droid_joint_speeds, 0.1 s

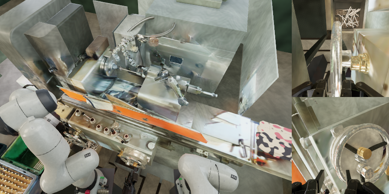R joints -19 -64 141 -128 -18 126 -98, 69 54 -17, 95 -14 -29, -20 45 -87, 44. L joints 33 23 7 -142 -22 152 -10, 313 568 -12, -5 -21 -98, 94 -34 2, 23. Camera -146 -50 1169, 57 2 -82, 2 -100 -2

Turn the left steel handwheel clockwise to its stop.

[0.00, 0.00, 0.00, 0.00, 0.00, 0.00, 0.00, 0.50, -0.08, -0.08, -0.03, -0.19, -0.04, 0.22, -0.04, 0.85]
